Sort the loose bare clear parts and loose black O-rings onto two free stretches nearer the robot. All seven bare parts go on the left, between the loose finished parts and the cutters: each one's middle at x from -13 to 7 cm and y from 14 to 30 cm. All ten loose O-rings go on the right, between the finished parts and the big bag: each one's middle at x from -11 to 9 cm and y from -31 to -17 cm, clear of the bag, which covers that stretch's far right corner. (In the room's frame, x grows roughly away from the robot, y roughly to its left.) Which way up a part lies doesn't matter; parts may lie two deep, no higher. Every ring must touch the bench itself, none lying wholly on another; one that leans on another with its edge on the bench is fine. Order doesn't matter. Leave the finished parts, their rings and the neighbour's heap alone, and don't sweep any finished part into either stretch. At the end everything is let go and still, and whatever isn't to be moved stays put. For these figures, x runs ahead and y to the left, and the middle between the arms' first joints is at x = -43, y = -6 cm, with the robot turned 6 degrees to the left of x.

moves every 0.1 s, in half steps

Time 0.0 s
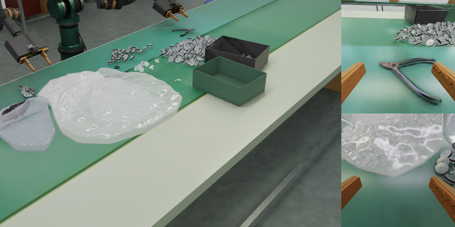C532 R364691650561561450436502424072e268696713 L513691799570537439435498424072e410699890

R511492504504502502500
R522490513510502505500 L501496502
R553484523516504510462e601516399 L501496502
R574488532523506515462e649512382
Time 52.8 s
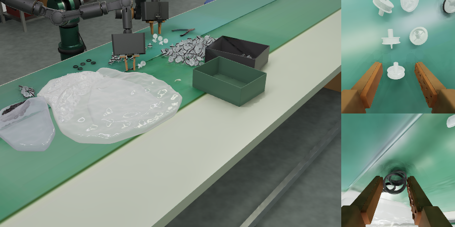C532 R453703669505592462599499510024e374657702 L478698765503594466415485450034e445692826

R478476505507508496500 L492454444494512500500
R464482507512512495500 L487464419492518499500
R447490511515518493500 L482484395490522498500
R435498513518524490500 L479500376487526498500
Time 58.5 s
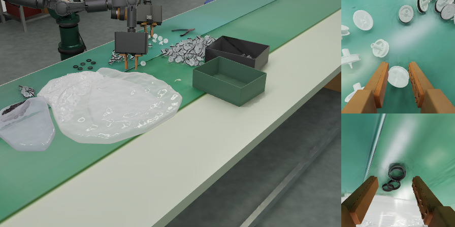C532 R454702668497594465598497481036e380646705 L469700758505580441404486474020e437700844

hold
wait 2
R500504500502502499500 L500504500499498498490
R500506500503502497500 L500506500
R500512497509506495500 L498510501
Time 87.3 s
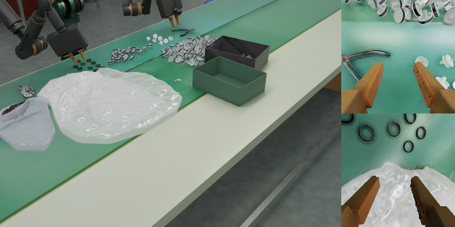C532 R402691661537592510593463497032e339686684 L504690769529595488440509421033e457683817

hold
hold
hold
hold
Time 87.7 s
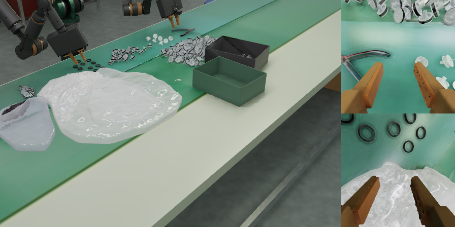C532 R402691661537592510593463497032e339686684 L504690769529595488440509421033e457683817

done
